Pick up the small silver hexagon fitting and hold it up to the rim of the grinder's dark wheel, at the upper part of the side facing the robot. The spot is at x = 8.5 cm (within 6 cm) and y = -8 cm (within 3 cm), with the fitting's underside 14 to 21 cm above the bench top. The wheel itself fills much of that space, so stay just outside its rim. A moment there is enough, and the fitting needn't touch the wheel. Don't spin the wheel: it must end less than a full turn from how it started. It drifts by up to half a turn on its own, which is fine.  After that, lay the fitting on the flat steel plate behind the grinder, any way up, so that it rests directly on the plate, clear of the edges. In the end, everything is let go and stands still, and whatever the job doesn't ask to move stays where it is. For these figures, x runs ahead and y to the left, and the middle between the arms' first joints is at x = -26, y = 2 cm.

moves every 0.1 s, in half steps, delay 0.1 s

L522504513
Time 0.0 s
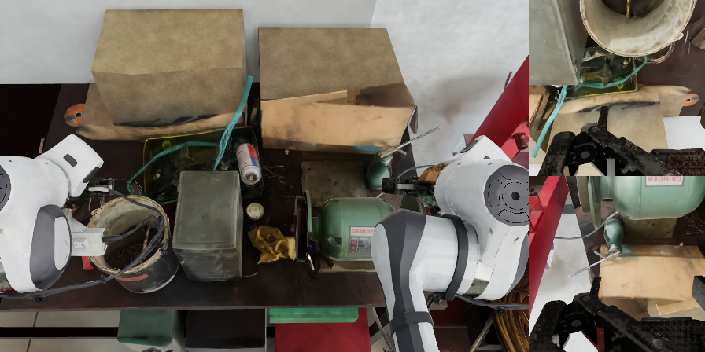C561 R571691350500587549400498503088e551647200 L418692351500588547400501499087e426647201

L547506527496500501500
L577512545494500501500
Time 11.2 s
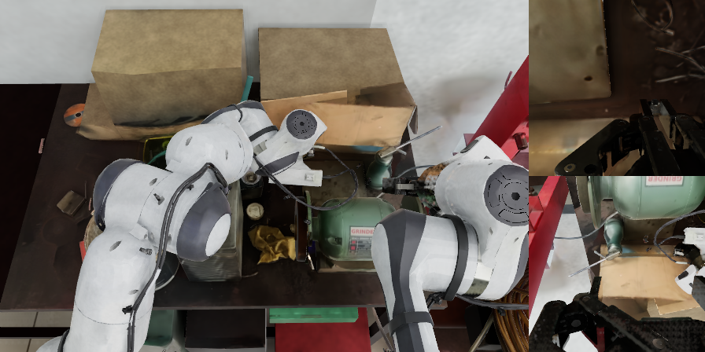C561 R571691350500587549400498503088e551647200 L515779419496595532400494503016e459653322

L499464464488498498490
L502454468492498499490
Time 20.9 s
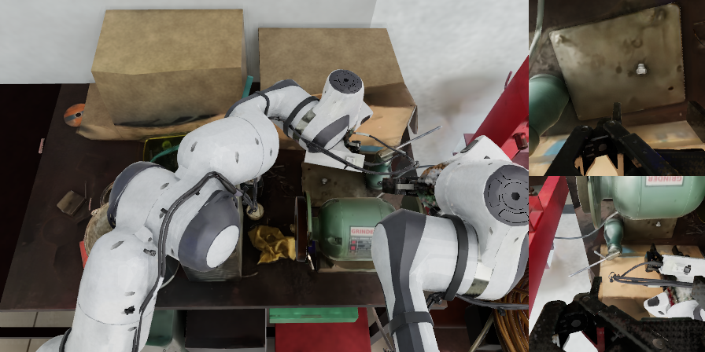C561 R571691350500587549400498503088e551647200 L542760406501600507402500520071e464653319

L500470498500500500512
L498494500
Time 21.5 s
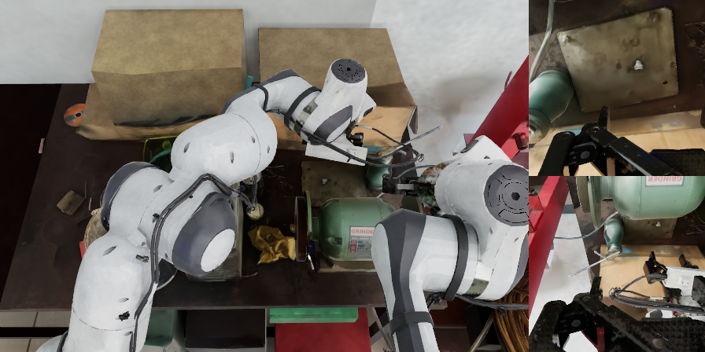C561 R571691350500587549400498503088e551647200 L541754406501600506402500520087e463651317

hold
hold
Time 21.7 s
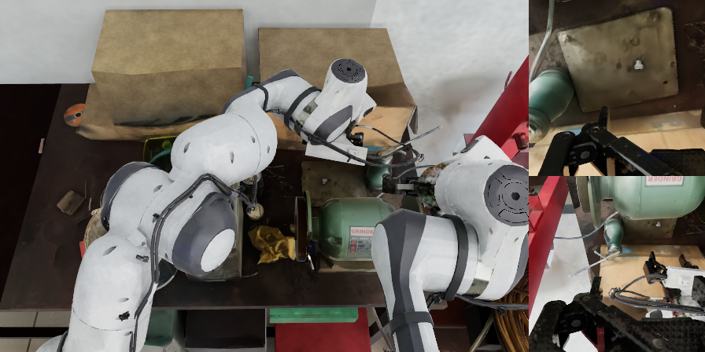C561 R571691350500587549400498503088e551647200 L542754406501600507402500520087e463651317

hold
hold
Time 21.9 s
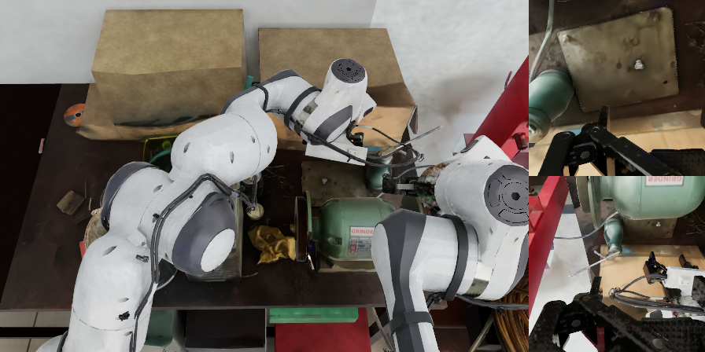C561 R571691350500587549400498503088e551647200 L542754406501600507402500520087e463651317

hold
hold
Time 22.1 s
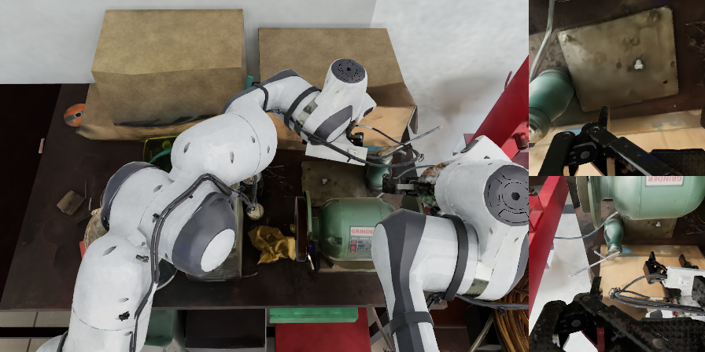C561 R571691350500587549400498503088e551647200 L542754406501600507402500520087e463651317

hold
hold
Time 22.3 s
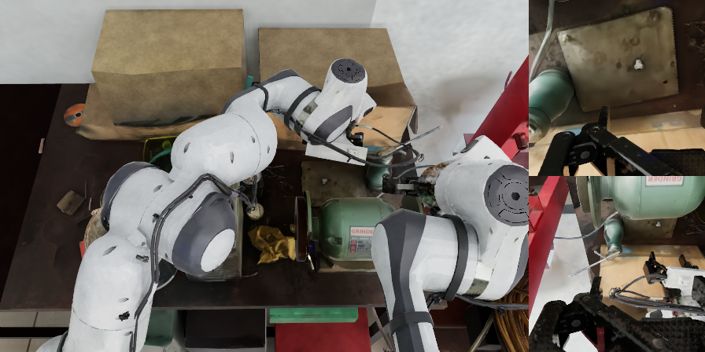C561 R571691350500587549400498503088e551647200 L542754406501600507402500520087e463651317

hold
hold
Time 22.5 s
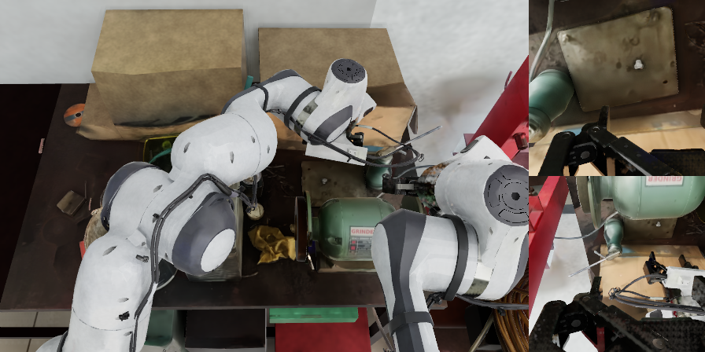C561 R571691350500587549400498503088e551647200 L542754406501600507402500520087e463651317

done
